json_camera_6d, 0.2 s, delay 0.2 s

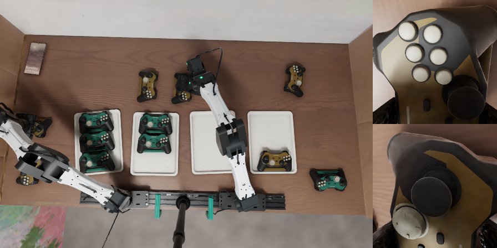R -12 -171 1161, -42 0 91, 89 17 42, 65. L -699 16 1117, -21 6 97, 13 -99 9, 63. Camera 1147, 1 -17 -99
{"right": {"position": [-0.012, -0.171, 1.161], "rotation": [0.156, -0.985, 0.071, 0.893, 0.172, 0.415], "gripper": 0.065}, "left": {"position": [-0.699, 0.016, 1.117], "rotation": [-0.968, -0.144, -0.204, 0.128, -0.988, 0.090], "gripper": 0.063}}

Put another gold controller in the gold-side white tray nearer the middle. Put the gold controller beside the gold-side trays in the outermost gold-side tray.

{"right": {"position": [-0.007, -0.167, 1.126], "rotation": [0.156, -0.985, 0.069, 0.892, 0.171, 0.418], "gripper": 0.025}, "left": {"position": [-0.692, 0.013, 1.082], "rotation": [-0.968, -0.144, -0.207, 0.128, -0.988, 0.089], "gripper": 0.022}}
